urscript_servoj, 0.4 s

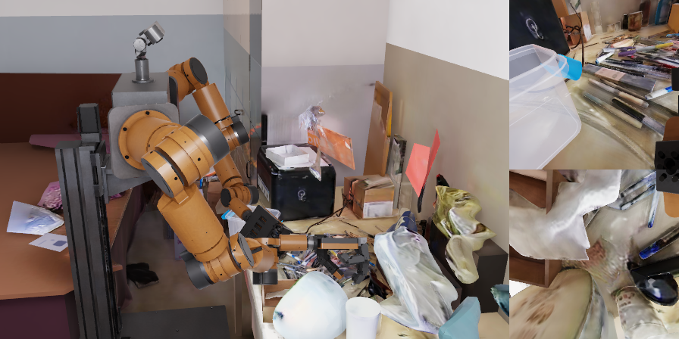R joints 121 -94 31 40 -69 -69 -82, 547 -286 70, 7 -23 -97, -80 57 -19, 35, tips -96 -77 145, -94 -112 148, -70 -129 147, -37 -90 43, -19 -109 34. L joints -120 -98 -29 35 -41 25 -115, 373 -27 22, 58 31 -75, 72 -63 29, 15, tips -92 84 138, -81 94 141, -56 109 137, -37 90 42, -18 109 36. Camera 32 -1706 984, 13 93 -34, 99 -14 0
servoj([2.1097, -1.6328, 0.5369, 0.6997, -1.2087, -1.2102, -1.4346]) # right
rq_move(195) # right
set_thumb([-0.096, -0.077, 0.145]) # right
set_index([-0.094, -0.112, 0.148]) # right
set_middle([-0.070, -0.129, 0.147]) # right
set_ring([-0.037, -0.090, 0.043]) # right
set_little([-0.019, -0.109, 0.034]) # right
servoj([-2.1030, -1.7178, -0.5006, 0.6162, -0.7176, 0.4404, -2.0003]) # left
rq_move(230) # left
set_thumb([-0.092, 0.084, 0.138]) # left
set_index([-0.081, 0.094, 0.141]) # left
set_middle([-0.056, 0.109, 0.137]) # left
set_ring([-0.037, 0.090, 0.042]) # left
set_little([-0.018, 0.109, 0.036]) # left

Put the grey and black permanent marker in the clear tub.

rq_move(196) # right
set_thumb([-0.096, -0.078, 0.145]) # right
set_middle([-0.070, -0.129, 0.146]) # right
servoj([-2.1279, -1.8557, -0.5396, 0.4411, -0.6469, 0.4887, -2.0217]) # left
rq_move(231) # left
set_thumb([-0.091, 0.084, 0.138]) # left
set_middle([-0.057, 0.108, 0.137]) # left
set_ring([-0.037, 0.091, 0.042]) # left
